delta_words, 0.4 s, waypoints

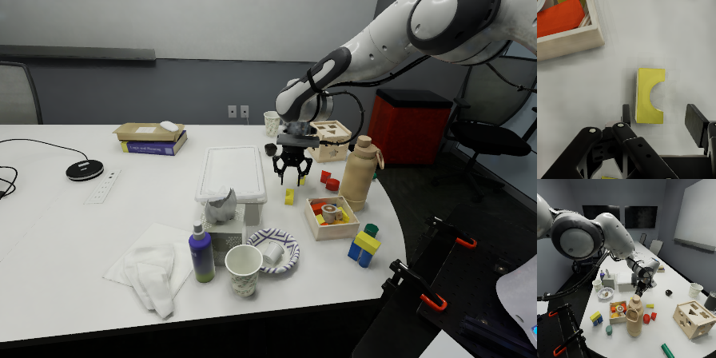R 101 541 758, -3 94 -33, -100 0 9, 55. Camera 605, 2 57 82, 100 -4 0

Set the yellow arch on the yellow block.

R right 4 down 41 cw 2 close 1
